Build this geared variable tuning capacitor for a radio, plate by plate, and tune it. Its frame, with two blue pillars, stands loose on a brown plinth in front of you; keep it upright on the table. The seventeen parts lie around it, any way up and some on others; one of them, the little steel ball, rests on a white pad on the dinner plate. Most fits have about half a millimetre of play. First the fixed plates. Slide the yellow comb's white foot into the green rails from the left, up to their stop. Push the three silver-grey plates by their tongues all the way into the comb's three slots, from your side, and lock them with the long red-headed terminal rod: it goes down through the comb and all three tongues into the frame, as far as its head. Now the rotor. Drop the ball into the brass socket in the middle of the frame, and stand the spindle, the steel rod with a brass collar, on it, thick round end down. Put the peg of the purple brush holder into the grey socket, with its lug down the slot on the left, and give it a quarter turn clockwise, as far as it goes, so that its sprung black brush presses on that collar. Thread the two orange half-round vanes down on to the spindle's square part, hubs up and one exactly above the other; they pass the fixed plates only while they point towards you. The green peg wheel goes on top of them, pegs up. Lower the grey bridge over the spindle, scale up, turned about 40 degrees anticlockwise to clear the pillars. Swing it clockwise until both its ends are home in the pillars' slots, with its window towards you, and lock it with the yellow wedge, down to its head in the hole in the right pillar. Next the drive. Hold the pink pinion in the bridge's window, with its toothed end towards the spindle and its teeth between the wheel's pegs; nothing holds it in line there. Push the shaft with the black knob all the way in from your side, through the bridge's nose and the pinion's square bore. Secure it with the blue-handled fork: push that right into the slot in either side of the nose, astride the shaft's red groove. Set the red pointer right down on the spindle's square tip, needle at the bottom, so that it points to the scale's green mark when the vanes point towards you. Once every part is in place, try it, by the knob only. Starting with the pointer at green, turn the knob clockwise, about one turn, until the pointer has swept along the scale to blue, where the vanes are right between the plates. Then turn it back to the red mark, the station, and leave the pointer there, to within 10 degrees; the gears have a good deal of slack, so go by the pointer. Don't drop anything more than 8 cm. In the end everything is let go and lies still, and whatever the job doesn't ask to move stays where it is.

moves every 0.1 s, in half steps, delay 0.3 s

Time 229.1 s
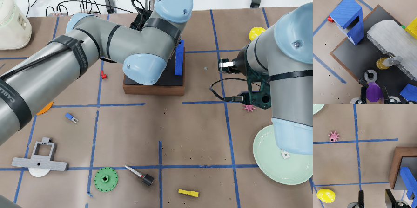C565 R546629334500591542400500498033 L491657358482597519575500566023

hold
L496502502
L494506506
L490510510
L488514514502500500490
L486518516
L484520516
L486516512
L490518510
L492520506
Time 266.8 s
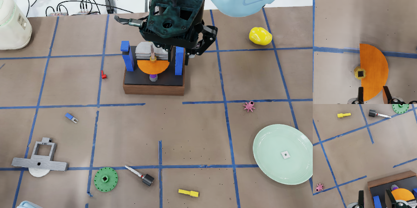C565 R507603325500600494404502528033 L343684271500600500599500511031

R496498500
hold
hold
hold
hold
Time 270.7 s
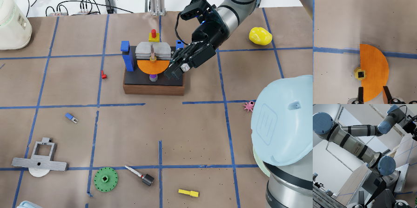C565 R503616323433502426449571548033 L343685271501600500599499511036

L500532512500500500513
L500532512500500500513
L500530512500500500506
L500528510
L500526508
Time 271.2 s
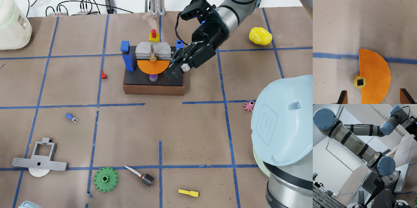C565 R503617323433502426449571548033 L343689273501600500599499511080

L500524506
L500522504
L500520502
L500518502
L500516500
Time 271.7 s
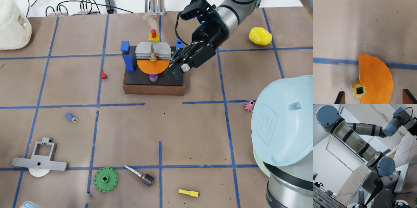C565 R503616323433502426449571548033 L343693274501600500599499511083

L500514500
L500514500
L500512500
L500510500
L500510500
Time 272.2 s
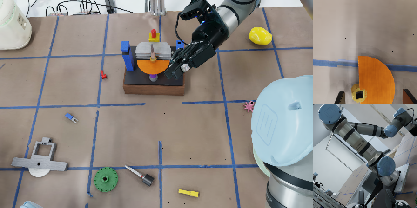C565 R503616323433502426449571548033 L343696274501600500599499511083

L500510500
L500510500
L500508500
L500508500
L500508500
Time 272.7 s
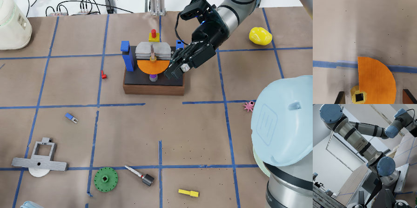C565 R503616323433502426449571548033 L343697274501600500599499511083

L500508500
L500510500
L500510500
L500508500
L500506500
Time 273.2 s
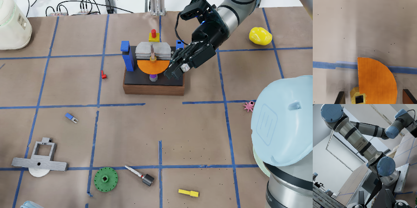C565 R503616323433502426449571548033 L343699274501600500599499511083

hold
hold
hold
hold
hold
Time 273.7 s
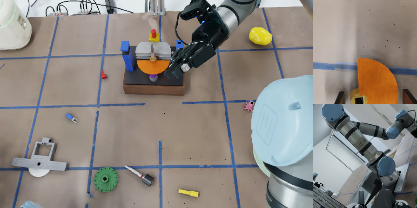C565 R503616323433502426449571548033 L343700274501600500599499511083

L500500500500500500475
L500500500500500500475
L500500500500500500475
hold
L500500500500500500485
L502500500500500500489
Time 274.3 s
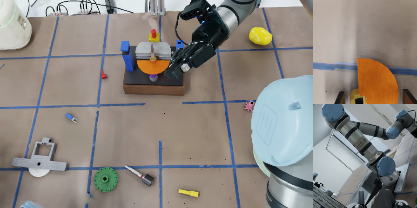C565 R503616323433502426449571548033 L343700274501600500599499511078

L502500500500500500489
L502500500500500500489
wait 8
L500492500
L500484500
L500462500
L498442502
L498438502
L498440502
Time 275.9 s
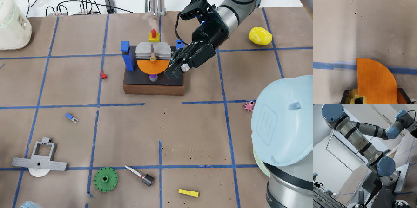C565 R503616323433502426449571548033 L343699274501600500599499511070

L498454502
L498470502
L498482502
L498490502
L498494502
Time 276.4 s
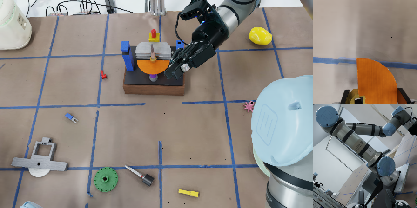C565 R503616323433502426449571548033 L343692274501600500599499511070

L498496502
L498496502
hold
hold
hold
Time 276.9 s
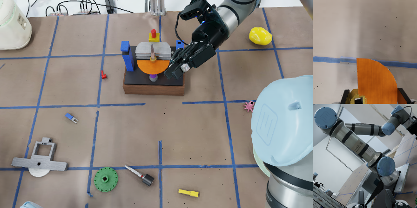C565 R503616323433502426449571548033 L343690274501600500599499511070

L502494516504502502490
L513476558516512506490
L535442619536526509490
L568398689558544515490
L617346746578564518490
L606366706566554517490
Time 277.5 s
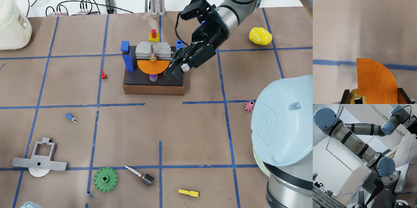C565 R503616323433502426449571548033 L344689277500600502600500509070

L659322725578568516490
L627362661558552513490
L688314674572568512490
L651354627556552509490
L717304631570570509490
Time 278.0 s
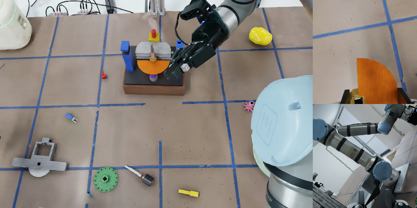C565 R503616323433502426449571548033 L358670308497593536598509484070

L674348592554554507490
L734304583568570507490
L683348554552554505490
L729314537562566505490
L674360520546550505490
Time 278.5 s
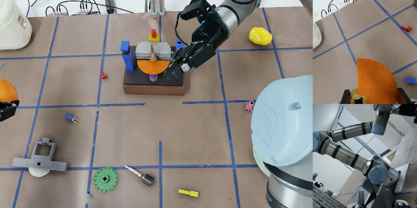C565 R503616323433502426449571548033 L384645329509576564588524459070

L704340500552558505490
L702346482550558503490
L676366474542552503490
L628404477530538501490
L578440482520524502490
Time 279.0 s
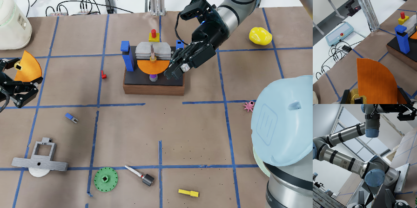C565 R503616323433502426449571548033 L415620335529556577572540444070

L542468489510512502490
L520486496506506500490
L508494498
L504498500
hold
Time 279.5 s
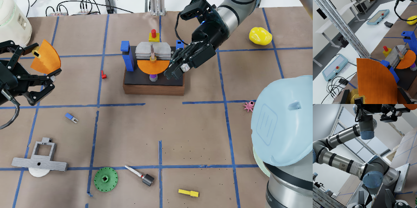C565 R503616323433502426449571548033 L433606332544545578561549438070

hold
L498504500
L498504500
hold
hold
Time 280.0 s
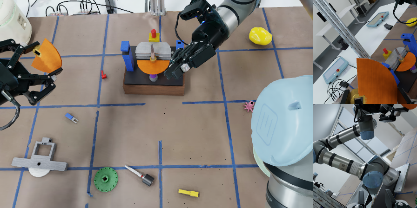C565 R503616323433502426449571548033 L434605332544543578560550438070

hold
L504502500
L518502504502504502490
L540506505506510502490
L568510507512516502490
L598514506518522502490
L624520501522528500490
L650524491526532499490
L670528476528538497490
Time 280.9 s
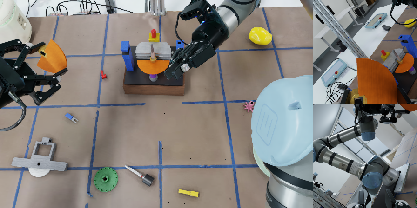C565 R503616323433502426449571548033 L438606332547542578558552437070

L681532458528540495490
L689534440530542495490
L686536424528542493490
L678534410528540493490
L664532405526538491490
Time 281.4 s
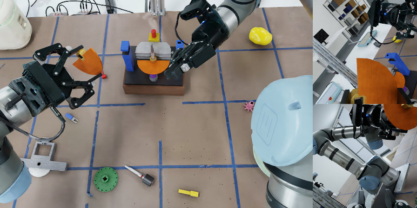C565 R503616323433502426449571548033 L460610331560532573548559435070

L642528405522534492490
L616524414518528494490
L585518432514520496490
L553512453508514496490
L531506471506508498490
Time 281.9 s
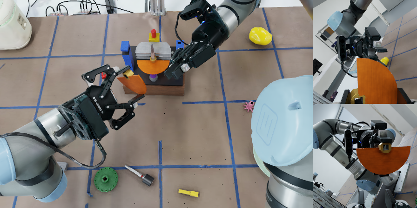C565 R503616323433502426449571548033 L485615319575520563537567435070

L516502486
L508500492
L504500496
hold
hold
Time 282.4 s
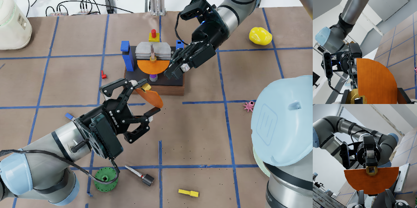C565 R503616323433502426449571548033 L493617312579516559533569436070

hold
hold
hold
R490498494
R480494486502500500500
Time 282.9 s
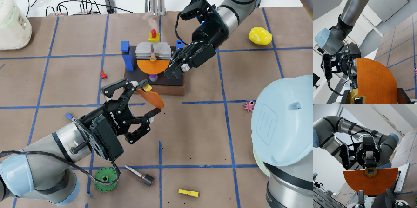C565 R503616323433502426449571548033 L494617311580516558533570436070

R472492481
R474492483
R474490481
R474492481
R472490481
R472490481502500500500
R474492481
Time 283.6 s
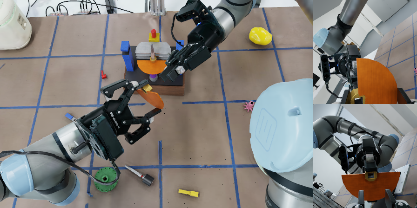C565 R499616321433502426449571549033 L494617311580516558533569436070

R476492483
R482494486
R484494486
R486496486
R486496486
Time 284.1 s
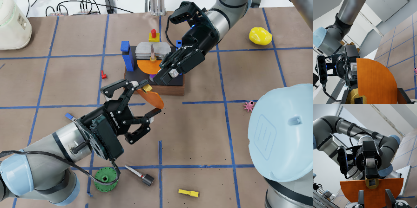C565 R496615318433503426449570549033 L494617311580516558533569436070

R486496486
R488496488
R488498488
R490498488
R490498490
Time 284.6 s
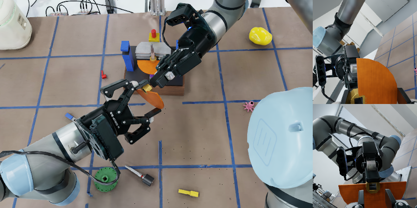C565 R493614316433503426449570549033 L494617312580516558533569436070

R490498490
R492498492
R492498492
R494498492
R494498492
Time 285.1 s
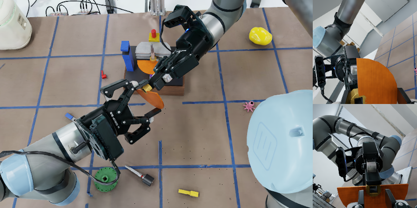C565 R492614315433503426449570549033 L494617312580516558533569436070

R494498492
R494498492
R494498492
R494498492
R494498494
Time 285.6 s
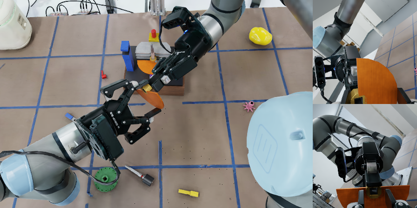C565 R491614314433503426449570549033 L494617312580516558533569436070

R494498494
R494498494
R494498494
R496496496
R498496496
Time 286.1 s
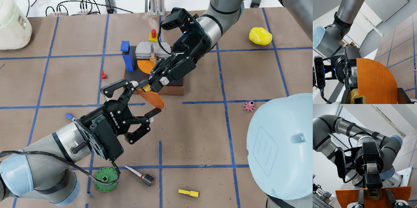C565 R490614313433503426449570549033 L494617312580516558533569436070

R498498498
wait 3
R500500500502500500477
R500500500502500500477
R500500500502500500477
hold
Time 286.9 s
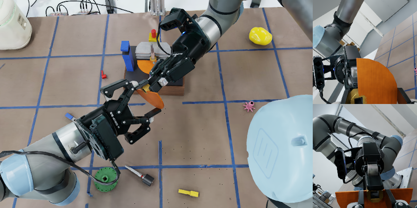C565 R490614312433503426449570549033 L494617312580516558533570436070

R500500500500500500486
R500500500500500502488
R500500500500500502488
R500500500500500502488
hold
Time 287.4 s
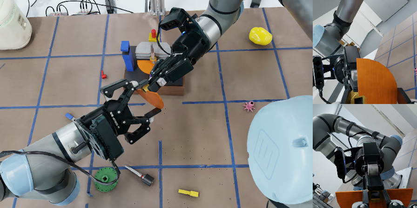C565 R490614312433504426449570550022 L494617312580516558533569436070

hold
hold
hold
hold
hold
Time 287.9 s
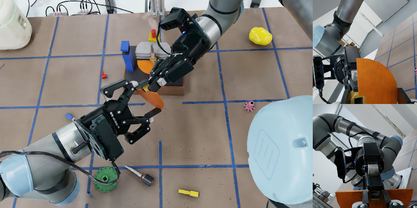C565 R490614312433504426448569550022 L494617311580516558533570436070

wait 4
L500500500498500500514
L500500500498500500511
L500500500498500500511
L500500500500500500511
L500500500500500500509
hold
hold
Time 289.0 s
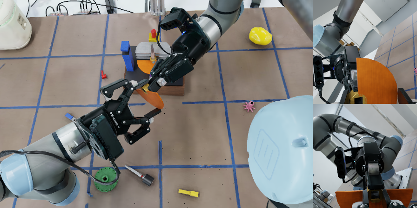C565 R490614312433503426448569550022 L494617311580516558533569436077

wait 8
L492498494
L484498488
L476496481
L468494477
L463494473
L465494475
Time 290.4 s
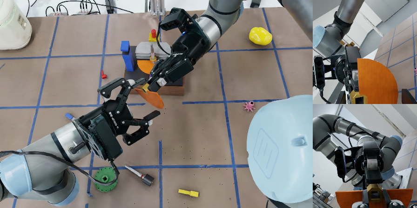C565 R490614312433503426448569550022 L493617311580516558533569436081

L464490481498500502500
L462488487496500504500
L460484493494500508500
L458482497492500508500
L462484499494500508500
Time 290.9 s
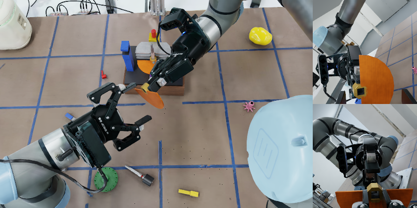C565 R490614312433503426448569550022 L488616308580516558533569436081

R500496506500502498490 L462482505492500510500
R500492512500504496490 L464480509492500510500
R500490516500504494490 L464478513490500512500
R500486522500506492490 L464476517490500512500
R501486524500506492490 L464476519490500512500
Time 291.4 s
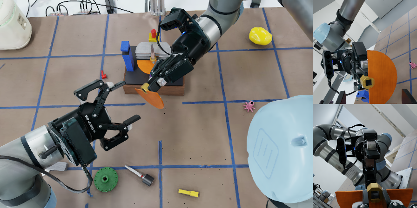C565 R490614312433503426448570550022 L482613308579521558530569434081

R501484524500506492490 L462474519490500514500
R501484524500506492490 L462474519490500514500
R500488520500506494490 L468478515492500512500
R499484524500506492490 L470480515492500510500
R499482530500508492490 L470480515492500510500
